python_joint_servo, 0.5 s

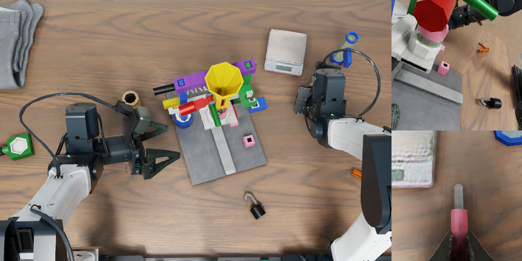R joints 2 107 46 13 8 9, 430 -263 33, 67 -13 -73, -19 -98 0, 12. L joints 0 82 29 3 71 18, 264 95 150, 22 -94 -25, -81 -32 49, 90. Camera 22 38 925, 33 0 -95, 0 -100 0
right.servo_j([0.037, 1.874, 0.802, 0.232, 0.146, 0.164])
right.gripper.move(0.012)
left.servo_j([-0.003, 1.425, 0.510, 0.046, 1.244, 0.308])
left.gripper.move(0.090)

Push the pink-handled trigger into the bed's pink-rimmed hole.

right.servo_j([0.207, 1.579, 0.656, 0.072, 0.224, 0.243])
right.gripper.move(0.000)
left.gripper.move(0.091)
